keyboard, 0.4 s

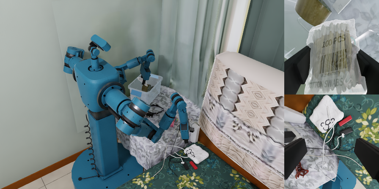R 286 1145 1185, 21 97 14, -10 16 -98, 72. L 4 1143 1875, -19 97 12, 26 17 -95, 45. Camera 1314, 0 56 83, 100 0 0

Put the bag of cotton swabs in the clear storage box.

L> f84 w1 k1 x45
